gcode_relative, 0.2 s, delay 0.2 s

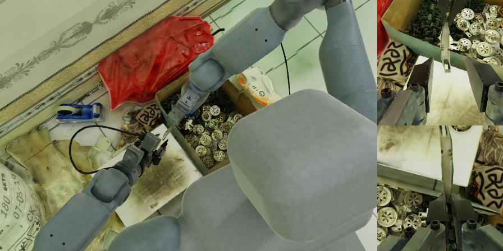R 346 35 190, -4 37 -93, 88 45 14, 7. L 308 100 226, 35 -62 -70, -87 -50 0, 31. Camera 16 158 1479, 23 -12 -97, -46 -89 0

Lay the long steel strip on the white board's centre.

T1 G91 G1 X0.0 Y0.0 Z0.0 A0.0 B0.0 C0.0 S0.0
T2 G91 G1 X4.8 Y-4.0 Z-6.7 A1.5 B-0.1 C-0.4 S29.7
